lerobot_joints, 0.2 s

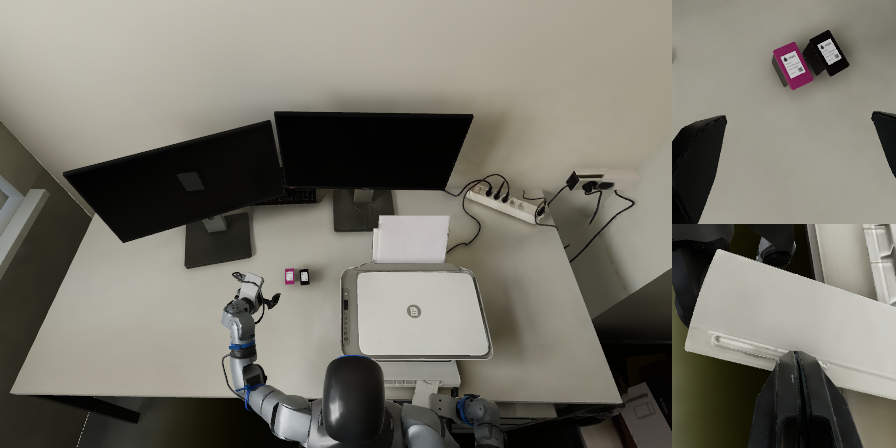R joints 44 -44 -26 -25 3 -15 80, 65 -216 45, 10 57 -81, 99 -11 4, 0. L joints -38 52 15 2 2 68 -63, 362 271 147, 73 -31 -61, -38 -93 3, 82. Camera -106 31 1188, 57 3 -82, 4 -100 -1
{"right_j1.pos": 44.1, "right_j2.pos": -44.5, "right_j3.pos": -25.7, "right_j4.pos": -24.7, "right_j5.pos": 3.0, "right_j6.pos": -15.5, "right_j7.pos": 79.6, "right_grip.pos": 0, "left_j1.pos": -37.8, "left_j2.pos": 52.5, "left_j3.pos": 14.7, "left_j4.pos": 2.4, "left_j5.pos": 1.8, "left_j6.pos": 67.9, "left_j7.pos": -63.4, "left_grip.pos": 100}

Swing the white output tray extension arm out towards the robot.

{"right_j1.pos": 44.1, "right_j2.pos": -54.3, "right_j3.pos": -25.1, "right_j4.pos": -14.2, "right_j5.pos": 4.6, "right_j6.pos": -23.8, "right_j7.pos": 78.1, "right_grip.pos": 0, "left_j1.pos": -37.8, "left_j2.pos": 52.5, "left_j3.pos": 14.7, "left_j4.pos": 2.4, "left_j5.pos": 1.8, "left_j6.pos": 67.9, "left_j7.pos": -63.4, "left_grip.pos": 100}
